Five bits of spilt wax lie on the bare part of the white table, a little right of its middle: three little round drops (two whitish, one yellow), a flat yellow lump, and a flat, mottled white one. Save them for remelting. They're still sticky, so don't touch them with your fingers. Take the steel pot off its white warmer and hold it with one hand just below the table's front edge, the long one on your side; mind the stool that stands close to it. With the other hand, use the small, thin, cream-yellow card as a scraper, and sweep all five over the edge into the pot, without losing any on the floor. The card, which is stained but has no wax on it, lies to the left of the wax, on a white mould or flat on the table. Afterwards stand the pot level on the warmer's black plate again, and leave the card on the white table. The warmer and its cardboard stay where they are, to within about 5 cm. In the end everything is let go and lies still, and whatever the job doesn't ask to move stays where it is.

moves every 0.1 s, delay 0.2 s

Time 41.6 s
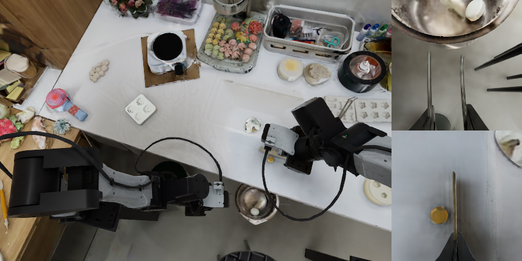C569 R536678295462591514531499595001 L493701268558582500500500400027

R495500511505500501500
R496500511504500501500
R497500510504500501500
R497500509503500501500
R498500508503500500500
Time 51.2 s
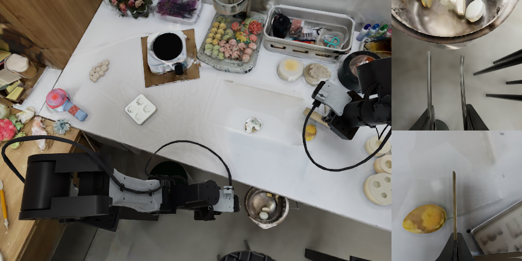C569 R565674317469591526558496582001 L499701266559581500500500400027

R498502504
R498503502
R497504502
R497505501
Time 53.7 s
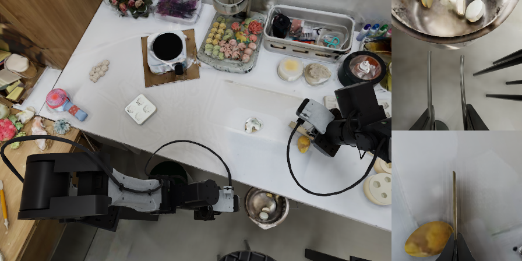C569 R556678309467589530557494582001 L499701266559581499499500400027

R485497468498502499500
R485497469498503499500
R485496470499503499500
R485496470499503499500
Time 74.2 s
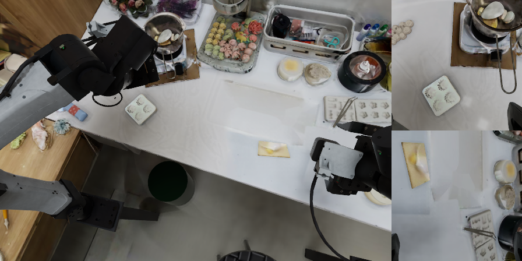C569 R557646291472576558525447581097 L445629335482579558597504524098

L502489497501503496500
L502489497501503497500
L503490497500502497500
L503494498500502497500
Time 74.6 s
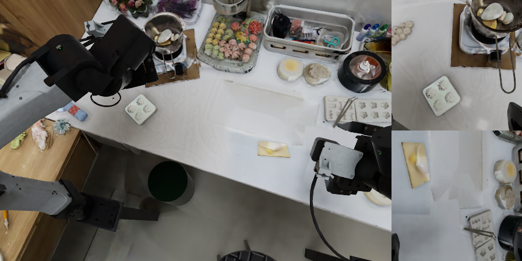C569 R557646291472576558525447581097 L444628335483579559597503524098

L503498499
L502501499
L501502500
L501502500
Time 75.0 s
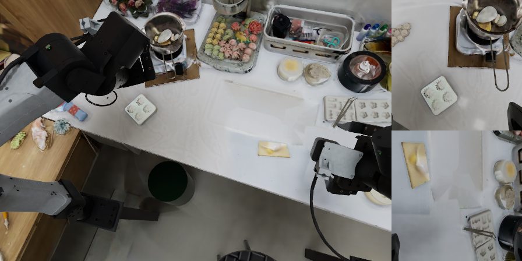C569 R557646291472576558525447581097 L445626334486579560598500522098

hold
hold
hold
hold
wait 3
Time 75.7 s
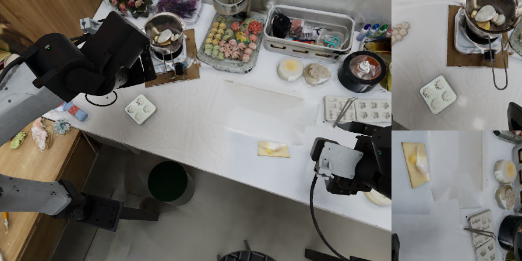C569 R557646291472576558525447581097 L445626334487579560598500521098

hold
hold
hold
hold
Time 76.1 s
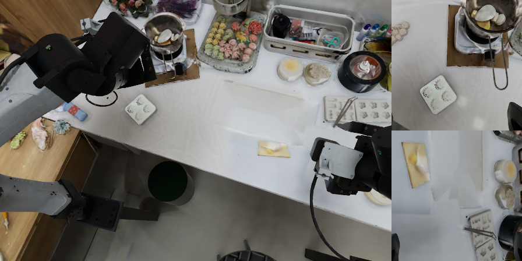C569 R557646291472576558525447581097 L445626334487579560598500521098

hold
hold
hold
hold
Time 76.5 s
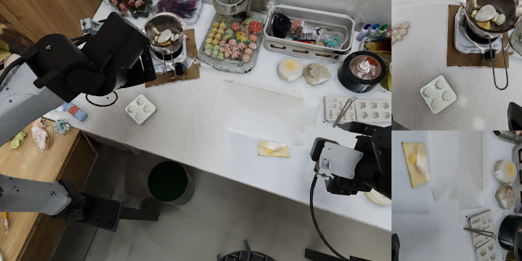C569 R557646291472576558525447581097 L445626334487579560598500521098

done
